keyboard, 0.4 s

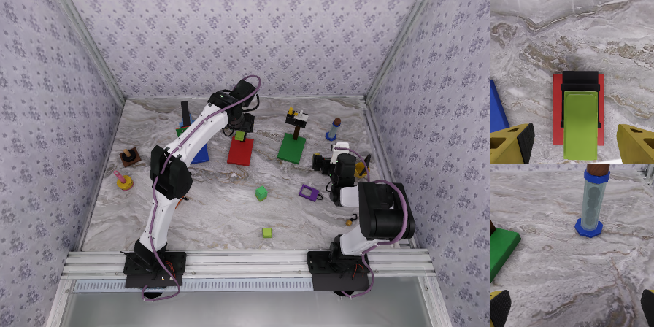R 328 886 549, 9 45 89, 100 -4 -8, 93. L -29 788 623, 7 89 45, 99 1 -16, 59. Camera 957, -1 86 50, 100 1 0

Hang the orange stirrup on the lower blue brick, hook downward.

L> d3 r8 s40 k2 q1 z8
